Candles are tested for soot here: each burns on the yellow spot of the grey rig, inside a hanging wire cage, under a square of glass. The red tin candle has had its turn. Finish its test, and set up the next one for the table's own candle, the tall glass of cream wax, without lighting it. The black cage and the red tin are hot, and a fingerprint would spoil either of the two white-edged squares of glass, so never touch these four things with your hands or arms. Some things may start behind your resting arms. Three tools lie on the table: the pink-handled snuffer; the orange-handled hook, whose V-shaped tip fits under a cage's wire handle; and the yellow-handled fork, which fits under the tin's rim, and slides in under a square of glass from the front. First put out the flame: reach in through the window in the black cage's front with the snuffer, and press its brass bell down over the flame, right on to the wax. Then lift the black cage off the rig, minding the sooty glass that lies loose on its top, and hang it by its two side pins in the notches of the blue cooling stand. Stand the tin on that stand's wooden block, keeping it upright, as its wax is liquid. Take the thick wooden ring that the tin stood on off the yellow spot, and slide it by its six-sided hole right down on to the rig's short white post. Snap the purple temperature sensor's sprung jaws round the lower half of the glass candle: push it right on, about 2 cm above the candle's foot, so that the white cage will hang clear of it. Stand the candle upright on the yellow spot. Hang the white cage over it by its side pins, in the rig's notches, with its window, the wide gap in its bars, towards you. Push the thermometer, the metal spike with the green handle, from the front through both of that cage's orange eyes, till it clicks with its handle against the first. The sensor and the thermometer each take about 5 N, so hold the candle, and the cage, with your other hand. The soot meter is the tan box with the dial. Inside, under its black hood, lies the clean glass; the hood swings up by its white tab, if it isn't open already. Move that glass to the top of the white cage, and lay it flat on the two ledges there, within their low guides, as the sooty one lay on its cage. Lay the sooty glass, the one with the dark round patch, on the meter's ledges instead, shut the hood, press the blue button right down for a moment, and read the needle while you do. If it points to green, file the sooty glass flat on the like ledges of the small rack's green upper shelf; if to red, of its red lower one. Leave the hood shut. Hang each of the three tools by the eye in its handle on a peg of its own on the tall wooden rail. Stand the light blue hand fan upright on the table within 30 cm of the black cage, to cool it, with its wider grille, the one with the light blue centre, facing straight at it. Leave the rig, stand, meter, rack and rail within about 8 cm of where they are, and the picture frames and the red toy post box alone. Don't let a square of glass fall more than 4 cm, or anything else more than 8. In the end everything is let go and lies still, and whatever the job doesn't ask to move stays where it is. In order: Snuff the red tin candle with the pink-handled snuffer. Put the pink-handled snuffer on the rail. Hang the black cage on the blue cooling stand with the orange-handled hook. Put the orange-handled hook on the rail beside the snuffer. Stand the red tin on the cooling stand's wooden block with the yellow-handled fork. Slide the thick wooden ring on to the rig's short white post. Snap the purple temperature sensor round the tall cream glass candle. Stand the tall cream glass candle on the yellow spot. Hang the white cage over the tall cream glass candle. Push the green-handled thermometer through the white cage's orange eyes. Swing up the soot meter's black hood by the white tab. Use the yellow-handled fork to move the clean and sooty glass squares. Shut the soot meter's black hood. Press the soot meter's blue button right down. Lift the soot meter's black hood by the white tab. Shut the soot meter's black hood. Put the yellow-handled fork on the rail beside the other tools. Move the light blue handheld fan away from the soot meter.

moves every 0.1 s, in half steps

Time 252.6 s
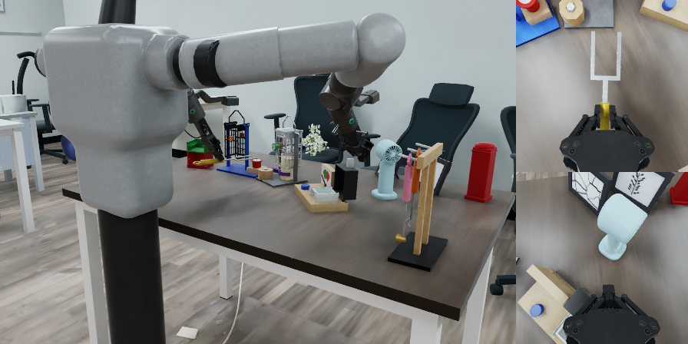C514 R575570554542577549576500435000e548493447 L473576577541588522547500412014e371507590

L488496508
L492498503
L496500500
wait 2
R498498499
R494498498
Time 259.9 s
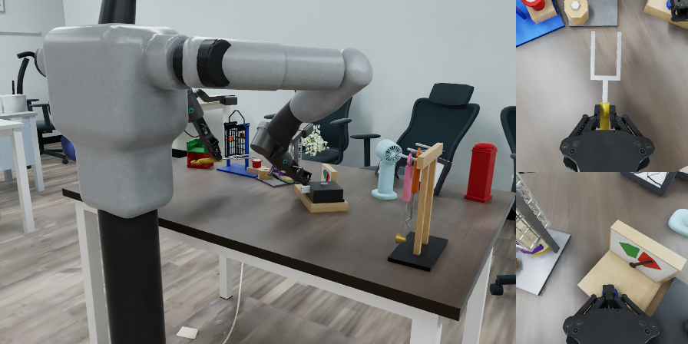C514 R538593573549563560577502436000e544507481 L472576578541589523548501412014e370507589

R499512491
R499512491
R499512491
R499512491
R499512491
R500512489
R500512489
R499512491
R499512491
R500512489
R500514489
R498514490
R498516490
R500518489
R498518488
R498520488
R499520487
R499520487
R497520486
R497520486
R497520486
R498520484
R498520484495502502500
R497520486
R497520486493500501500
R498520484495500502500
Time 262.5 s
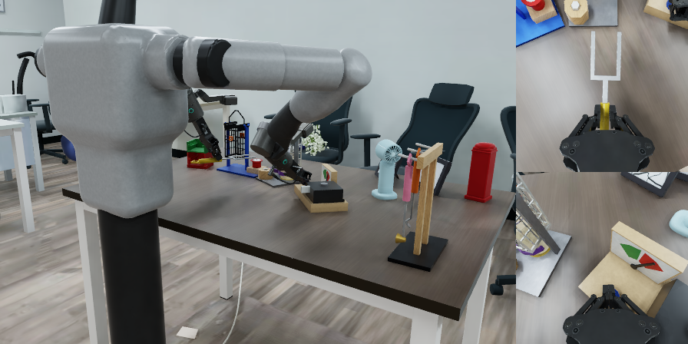C514 R538593574549563560577502436000e543507481 L472576578541589523548501412014e370507589

R498520484
R498520484
R498520484495502502500
R498520484495502502500
R498514484493502501500
R498510484493502501500
R494496484
R491482485
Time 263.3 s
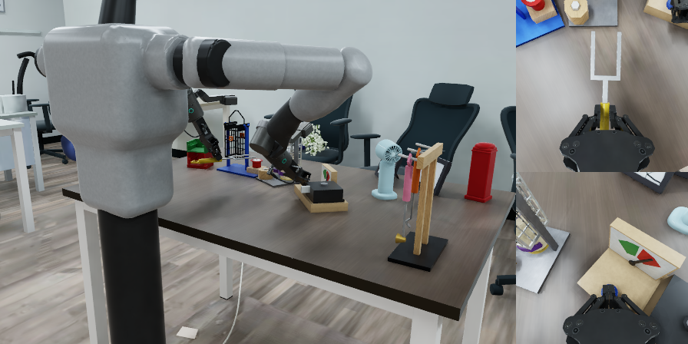C514 R537593572549565558576500435000e544506481 L472576578541589523548501412014e370507589

R486470492
R481462499
R485472500498502504500
R492484503495502507500
R503496503492504508500
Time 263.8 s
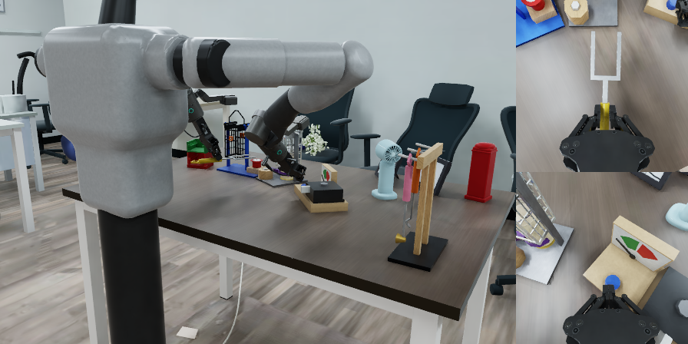C514 R534589570548569554575500434000e544503481 L472576578541589523548501412014e370507589

R512502507492506508500
R516506509495506507500
R511508509494506508500
R511512505492506510500
R512506507493504506500
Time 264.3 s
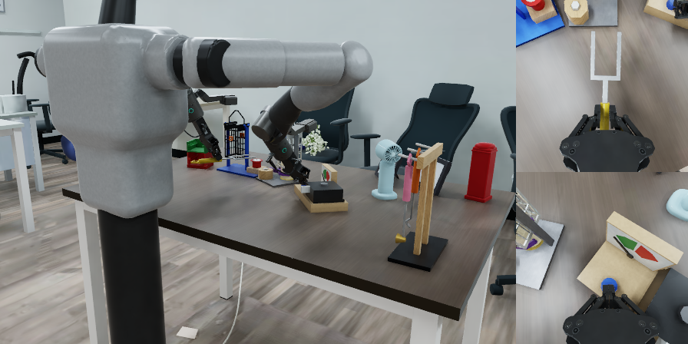C514 R536592571545576547572500431000e544503481 L472576578541589523548501412014e370507589

R508502506
R505506504498502506500
R506510502495504507500
R506506502e500522494
R504506502e501526492
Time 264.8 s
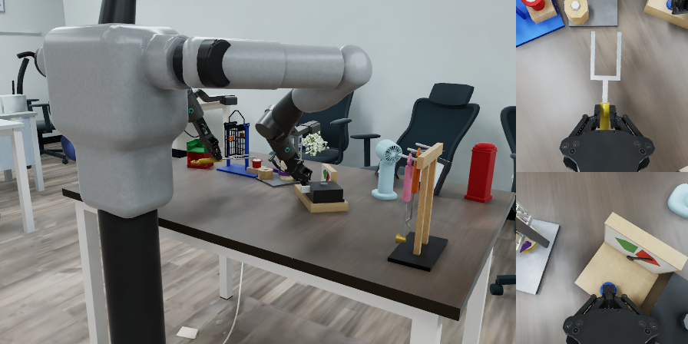C514 R538594572543579544571500429000e543505482 L472576578541589523548501412014e370507589

R503510499498502504500
R503506499
R503508497
R502508496
R500506496
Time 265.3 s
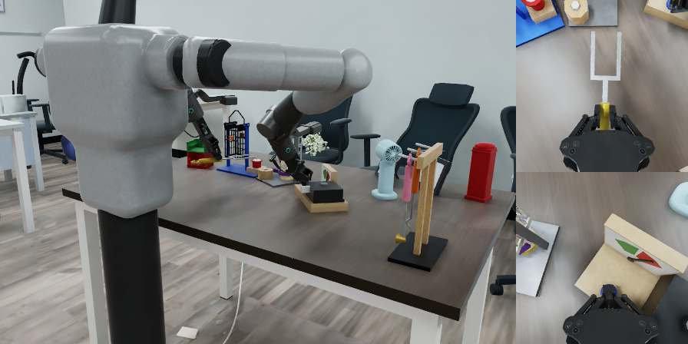C514 R538594573543579543570501429000e544507481 L472576578541589523548501412014e370507589

R500506496
R500508494e500512496
R500508494e500512496
R500508494
R500506494
R500506494
R500508494
R500508494
R500506494
R500506494
R500506494
R500504494
R500500494
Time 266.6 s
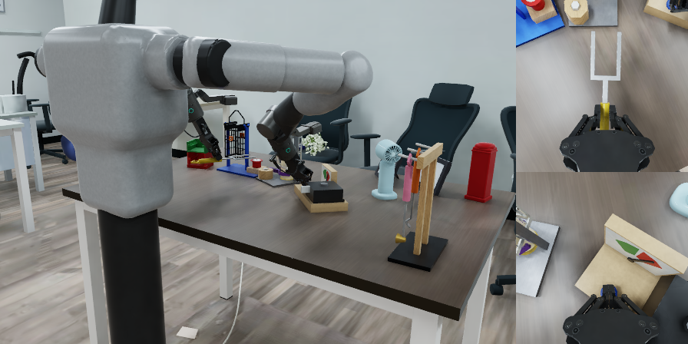C514 R538594573543579543570501429000e544508481 L472576578541589523548501412014e370507589

R494488493
R490476494
R478470486501502498500
R469468476504506495500e504504491
R457478462507510494500e500512494
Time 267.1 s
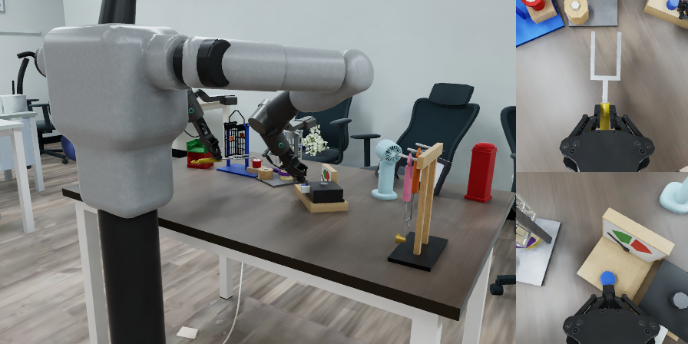C514 R533589568546578542567500426000e544507480 L472576578541589523548501412014e370507589

R451492451507512494500
R460500457504508495500
R470512457504506495500
R481516453505508493500e494484519
R479520452502506494500e487462536
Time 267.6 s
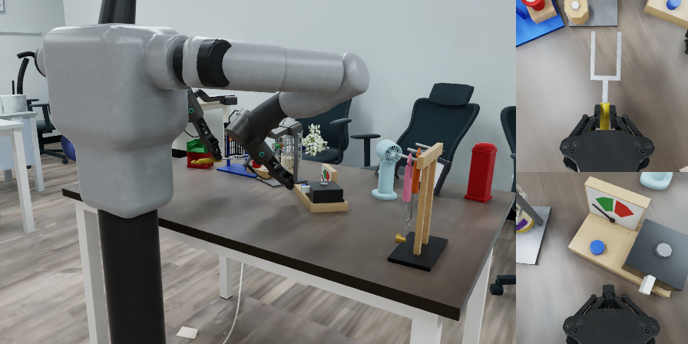C514 R525592556554574541560501420000e543508482 L472576578541589523548501412014e370507589

R489506469502504494500
R497506477502502496500
R499508478503502497500e492480518
R500508480e491476522
R499504487502500496500
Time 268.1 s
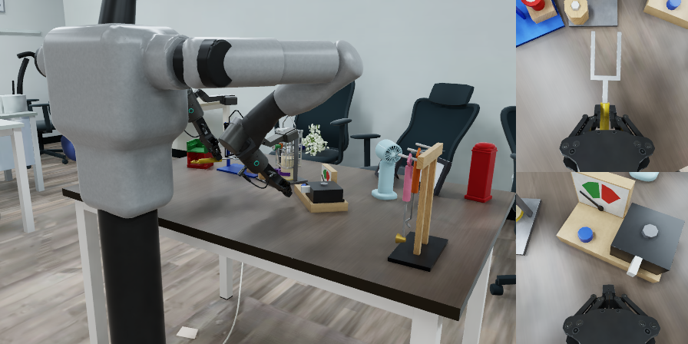C514 R524595549556572541559500419000e541502488 L472576578541589523548501412014e370507589

R500502489
R499502491
R504504491e493484512
R506506490e494482510
R509502495
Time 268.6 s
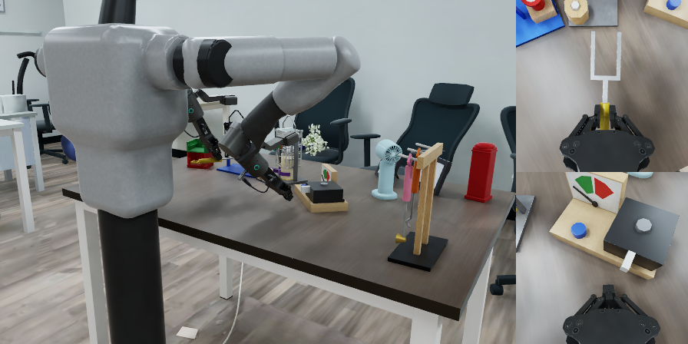C514 R524597547557571541558500419000e540500489 L472576578541589523548501412014e370507589

R505500498
hold
R499496502
R499496502
R501496503
R501496503
R501496503
R501496503
R501496503
R501496503
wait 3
R501500503
R506502502
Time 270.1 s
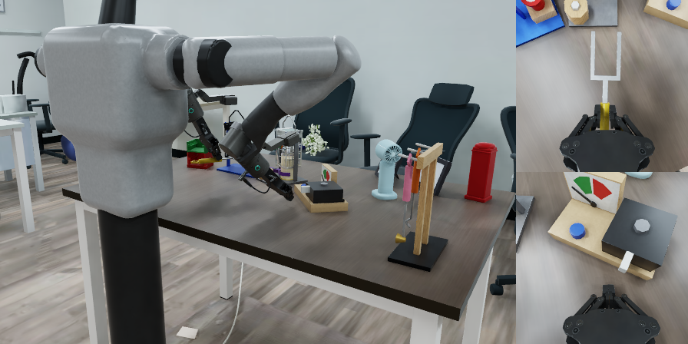C514 R525596547557571542559500419000e540500489 L472576578541589523548501412014e370507589

R516504504
R524506506
R529504503
R531500504
R527492503
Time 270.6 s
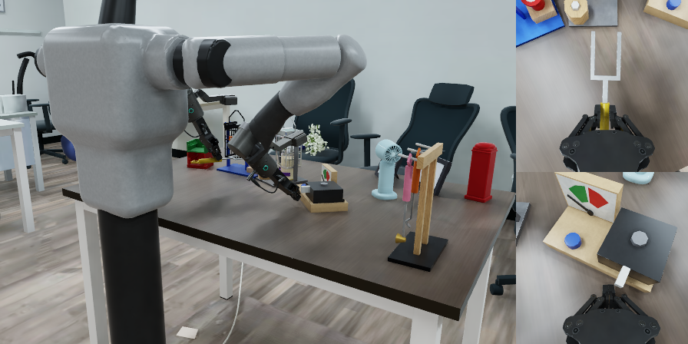C514 R530596548557571542559501419000e542499485 L472576578541589523548501412014e370507589

R522486500
R515476500
R513466499
R523452503e514484461
R529446503e516484451
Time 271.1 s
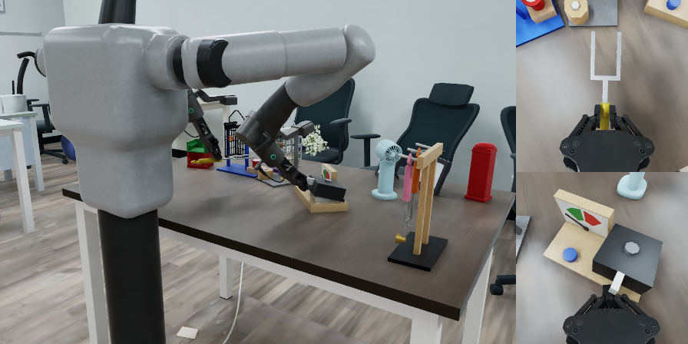C514 R535588548557571541559500419000e545495478 L472576578541589523548501412014e370507589

R539442506
R545440506
R555446508
R562452509
R560464508e508504451
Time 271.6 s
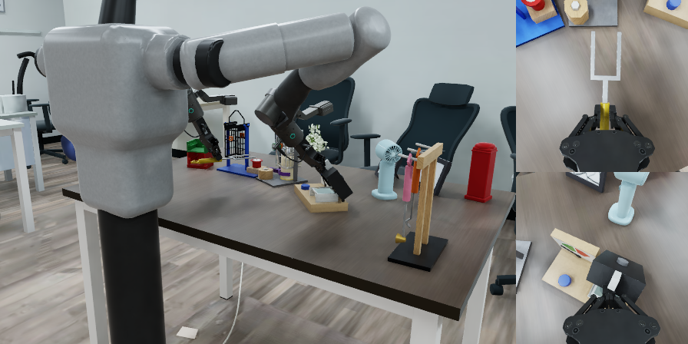C514 R548575550557571542559500419000e547489465 L472576578541589523548501412014e370507589

R553476509e507514462
R540488504
R527494503
R523496503
R523496503
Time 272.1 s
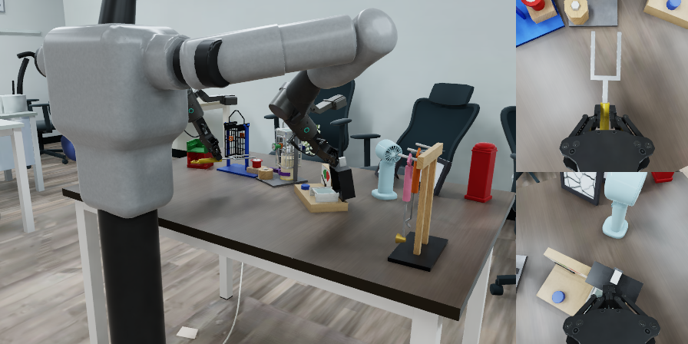C514 R556573551557571542559500419000e548490459 L472576578541589523548501412014e370507589

R521498502
R519498501
R516500503
R513500501e502512494
R513500501e502512494
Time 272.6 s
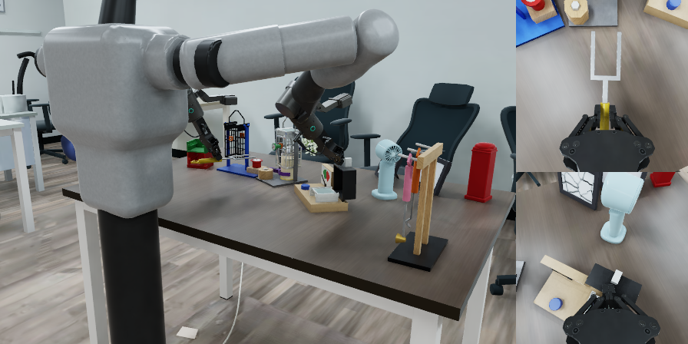C514 R559572552557571542559500419000e548491457 L472576578541589523548501412014e370507589

R515502500
R511502500
R504502500
hold
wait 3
R494498498 L504502495
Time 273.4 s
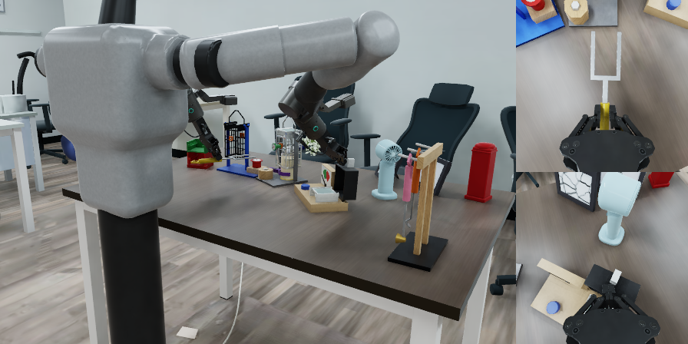C514 R561572552557571541558500419000e548491457 L472576578541588523548501412014e371507589

R488494497 L510504491500502500490
R483488493 L523512477498506499490
R482480492 L534520466498510499490
R492476484503498499500 L541526454500512500490
R503476477503496499500 L547528450500512500490
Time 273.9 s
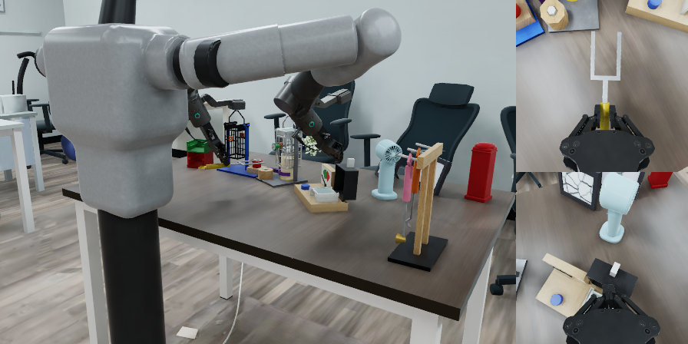C514 R558568549557571542559501420000e548491453 L479579570543588520541500409014e379509590

R505482478 L537524459499510502490
R516486477501494498500 L536522461499510502490
R530486469503490497500 L545524456500512500490
R537488464503494497500 L544526451498512499490
R544490462503494497500 L544528451498512499490
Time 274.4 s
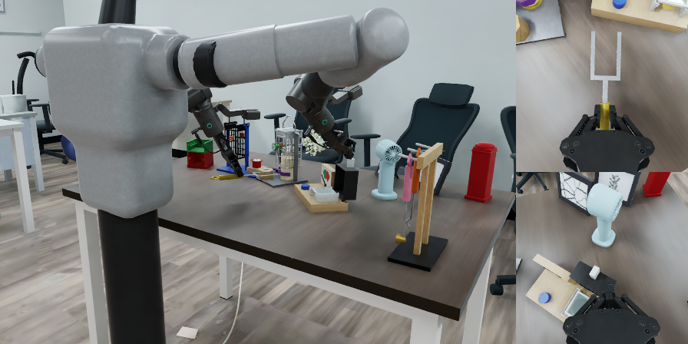C514 R565565542555569548565501424000e547492438 L490585560545588515532500405014e392513589

R551490461503490497500 L546528452500512500490
R555492458503492499500 L544526453499512502490e559506488
R552492463503494499500e478532434 L541526454499512502490e556506486
R545492469503496499500e479528448 L540522462500510500490
R537494474503498499500 L534520465498510499490
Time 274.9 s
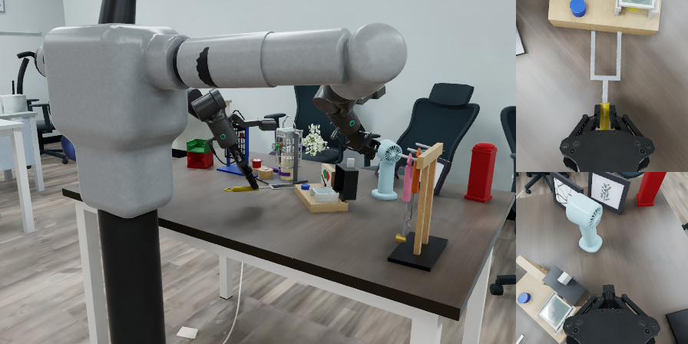C514 R577563533552567553570502429000e541498422 L501590549546588510522500402014e405516586

R526496480501498498500 L522516474500506500490
R520496484501498498500 L517512481500504500490
R519494491 L517510481500504500490
R516494492501498498500 L514510482499504502490
R514494493 L511510485
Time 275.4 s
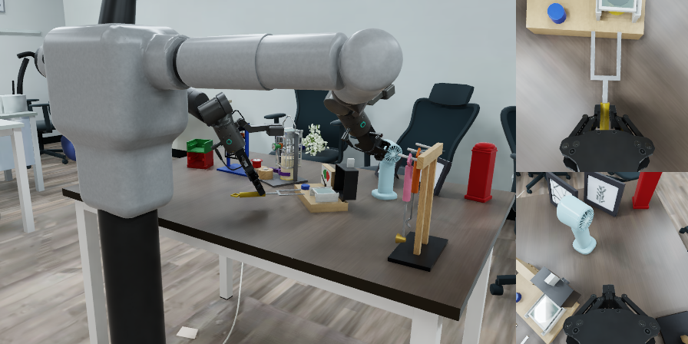C514 R581563530552566554572501430000e539500417 L505593544546588508518500402014e410517584

R512494492 L509508489500504500490
R510494496503498499500 L508508490
R508496497 L506508490
R508496497 L509508489500504500490
R505496498 L508506490
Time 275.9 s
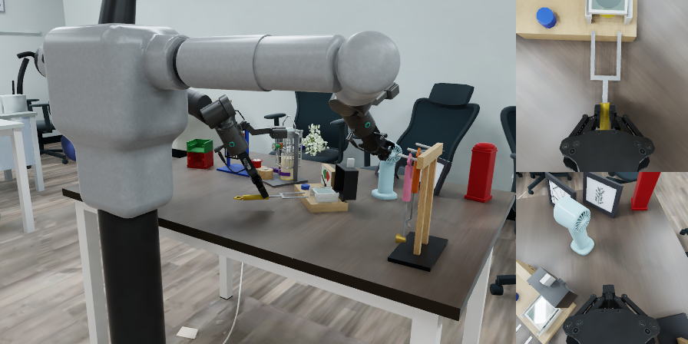C514 R583562529551566555573501431000e538501415 L508594542547588507516499401014e413518583

R504496500 L502504494
R503496499 L500502496
L499502497
hold
hold
hold
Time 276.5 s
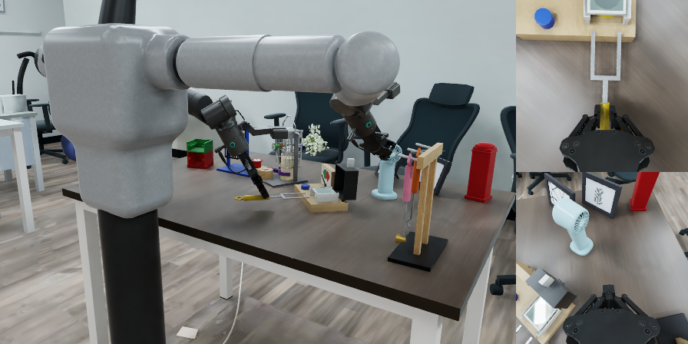C514 R584562528551566555572501431000e538501415 L508594542547588507515499401014e413518583

hold
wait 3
L503502499
L506502500
L512500503
L518500503
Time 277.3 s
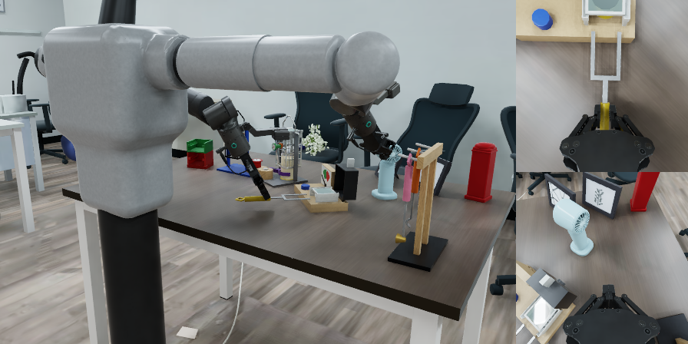C514 R584562528551565555573501431000e538501415 L509595541547588507515500401014e414518582

L527500503
L534498506
L540496508
L544496510
L542494509
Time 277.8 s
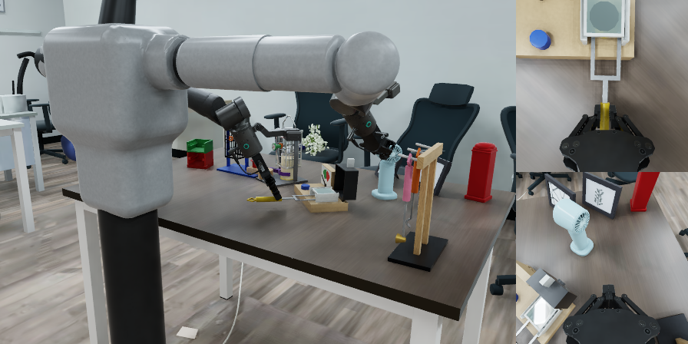C514 R584562528551565555573501431000e538501415 L517595543546588507515500401014e420518579

L536494507
L530496506
L517496505
L516496504
L518494503e506512492
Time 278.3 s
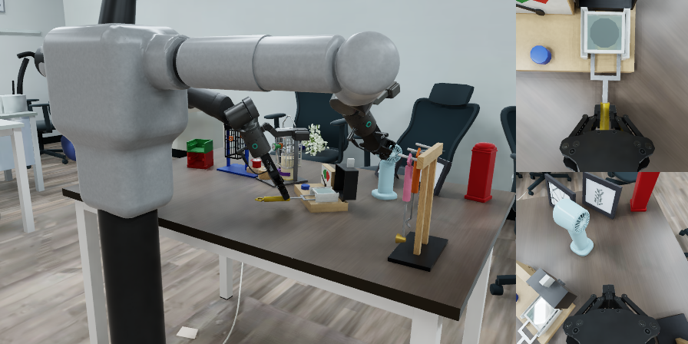C514 R584562528551565555573501431000e538501415 L523595544547588507515500401014e423518577

L518494503e506514492
L514498502
L512498503
L513498501
L513498501
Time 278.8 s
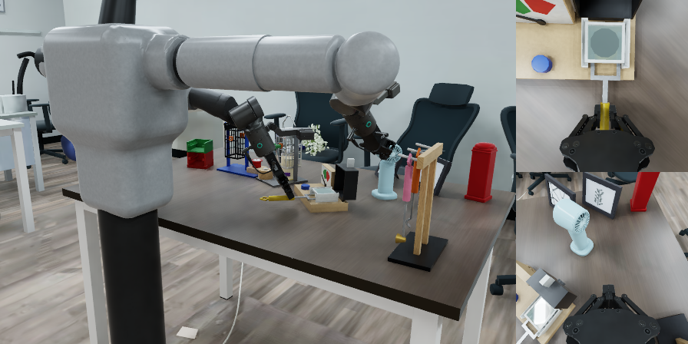C514 R584562528551565555573501431000e538501415 L526595544547588507515500401014e425520575

L508496501
L504496502
L502496501
L502496501
L502496501
L502496501
L503496499
L502498501
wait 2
L502498501500498500490
L503498503
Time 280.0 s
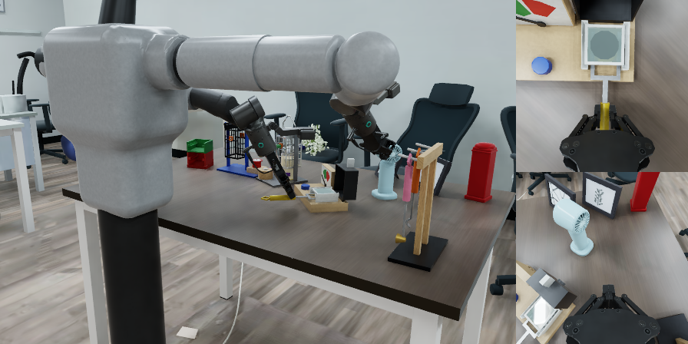C514 R584562528551565555573501431000e538501415 L526595544547588507515500401014e425520575

L504498502
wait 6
L502498501
L501496503501498498490
L501494503
L498494499
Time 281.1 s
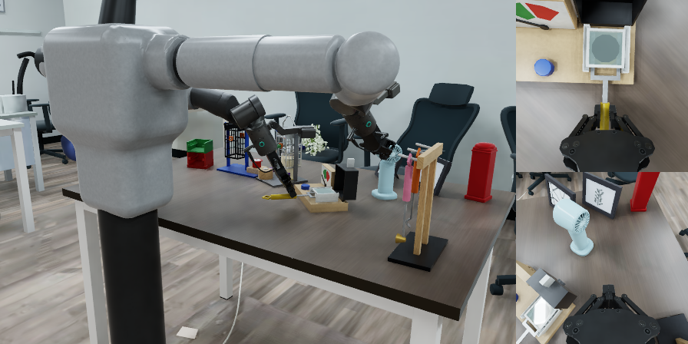C514 R584562528551565555573501431000e538501415 L527594544547588508517500401014e426520575

L498492499
L497490501
L497488501
L497486501e495506502
L500486500e496508500
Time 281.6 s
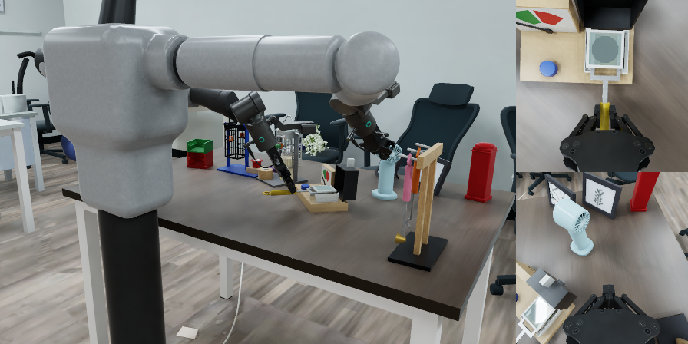C514 R584562528551565555573501431000e538501415 L527591545547588508517500401014e425519575

L498490499
L498494499
L498496499
hold
hold
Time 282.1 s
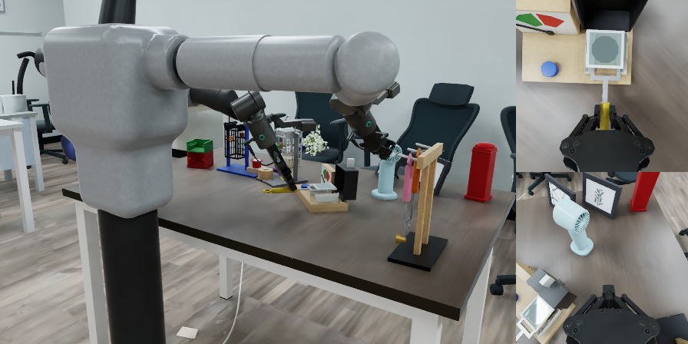C514 R584562528551565555573501431000e538501415 L527589545547588508517500401014e425520575

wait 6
L496500500
L494500500
L486500498
L480500496
L472500495
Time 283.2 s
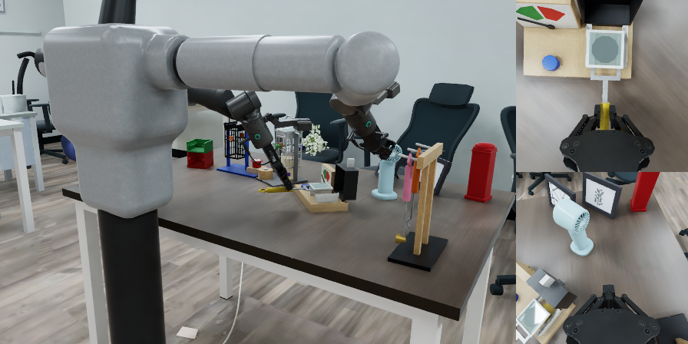C514 R584562528551565555573501431000e538501415 L523589544547588508517500401014e422520577

L466502492
L457502493
L450504490
L446504495
L444504498499498502490
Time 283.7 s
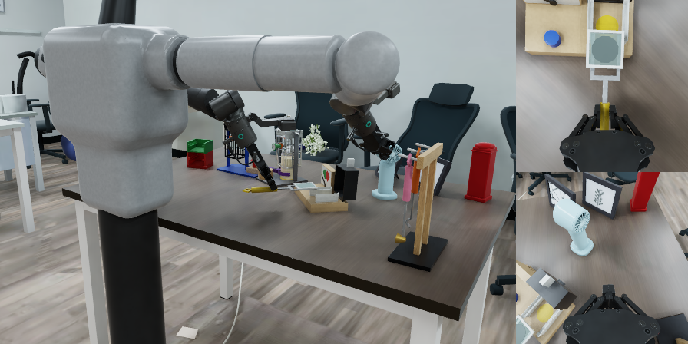C514 R584562528551565555573501431000e538501415 L512588543547588508517500401014e414520581

L443504511499494502490
L442504519499490502490
L440506534499486502490
L442506539499484502490
L463506526500488500490
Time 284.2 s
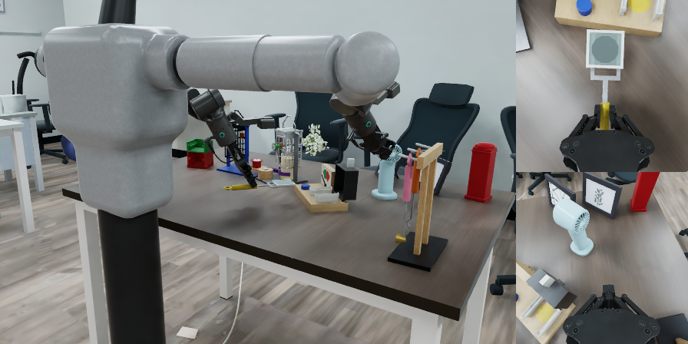C514 R584562528551565555573501431000e538501415 L498589551545588513528500404014e402520586

L466504529500488500490
L454504542499484502490e457478514
L459506541500484500490e461474514
L461502542500484500490
L454504548500482500490
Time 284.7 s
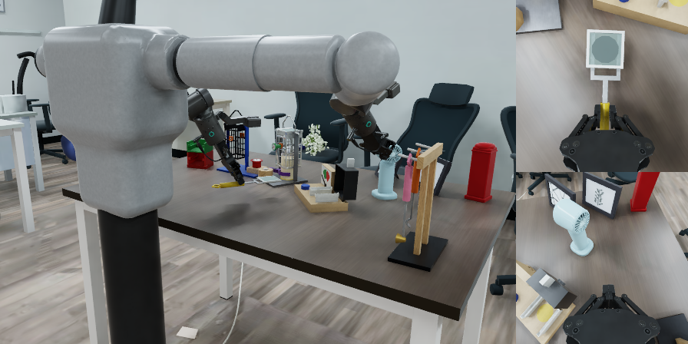C514 R584562528551565555573501431000e538501415 L488589561543588519541500409014e392517589

L462504545500484500490
L459504541500484500490
L452506547500480500490e455482505
L458506543499482502490e464480504
L460502544499484502490
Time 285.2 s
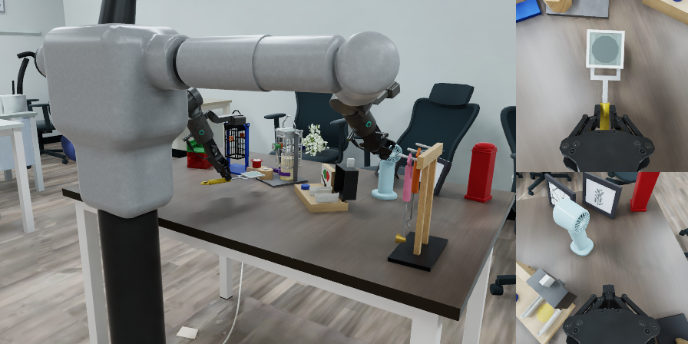C514 R584562528551565555573501431000e538501415 L478590572539588525554500416014e381514590

L456502549500480500490
L458504543500482500490
L457506540500484500490
L452506547500482500490
L459506541500484500490e465484496
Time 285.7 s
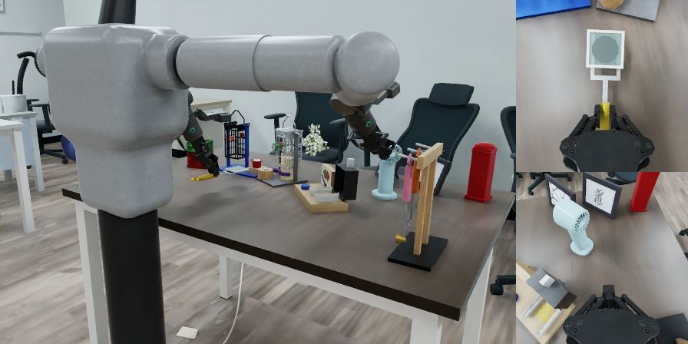C514 R584562528551565555573501431000e538501415 L467590584535588532567500426014e370512589

L459504541498482499490e467482495
L454502548500480500490
L460504544500484500490
L461504542499484502490
L453504550500480500490
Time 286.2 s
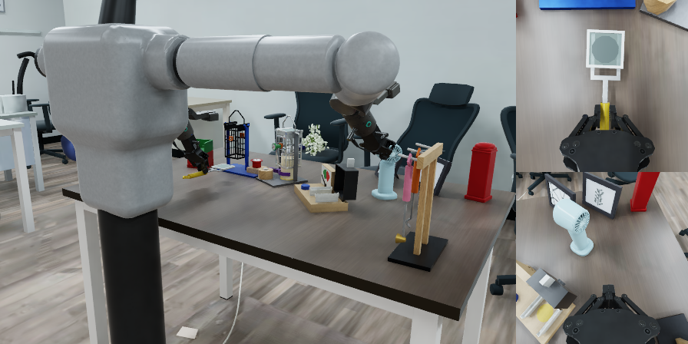C514 R584562528551565555573501431000e538501415 L456590595530588536578500437014e361509587

L458502548500482500490
L458504548500482500490
L456504553500480500490
L461502546500482500490
L461500546500482500490
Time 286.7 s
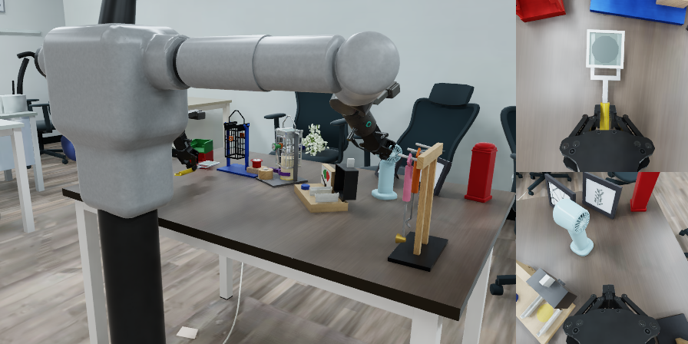C514 R584562528551565555573501431000e538501415 L446591607523589540587500450014e354508584

L457500551501480498490
L461502546501484498490
L469502537500486500490
L472502531500488500490
L474500530502488501490
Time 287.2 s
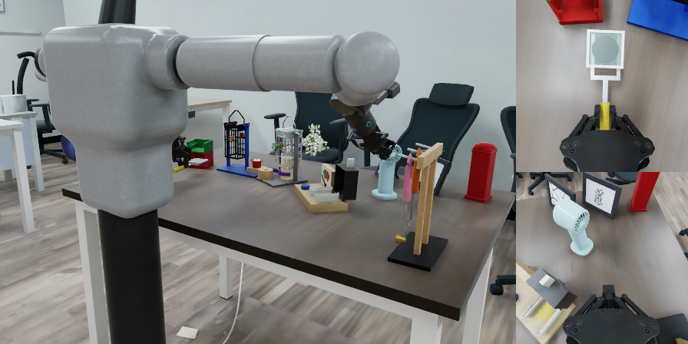C514 R584562528551565555573501431000e538501415 L437591616518588543592500461014e349507582

L482500523500492500490
L488500519500494500490
L486500518500494500490
L487502516500494500490
L489502515501494498490
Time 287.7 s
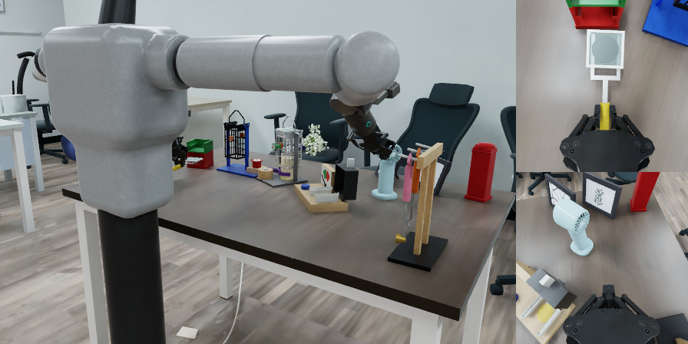C514 R584562528551565555573501431000e538501415 L434591620516588544594500466014e348507581

L491500511
L490500513500496500490
L490502513500494500490
L494502508
L496500505
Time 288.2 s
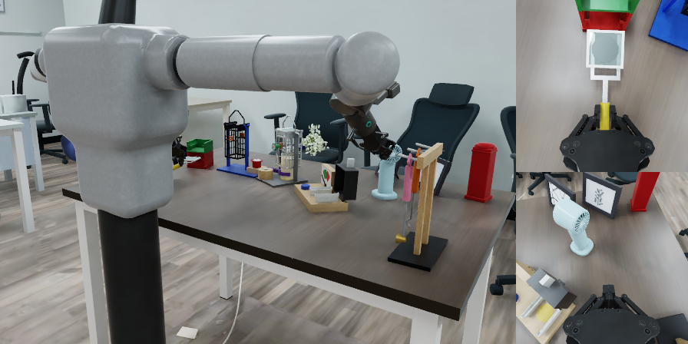C514 R584562528551565555573501431000e538501415 L432591622515588544595499469014e347507581

L497500503
hold
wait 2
L500502504
L500502504
L503500508502502501490
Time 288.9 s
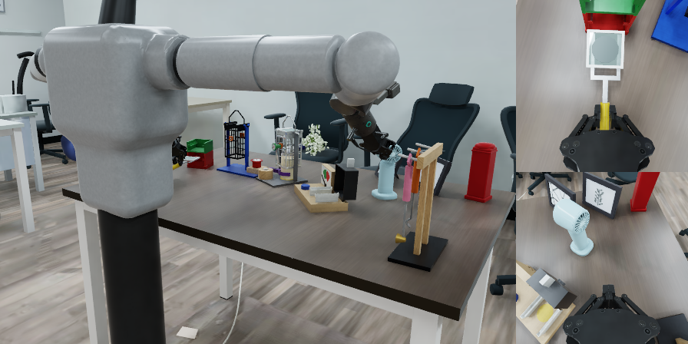C514 R584562528551565555573501431000e538501415 L431591623515588545595500470014e347507581

L506500511
L509502519
L511500526
L513500531
L514500534
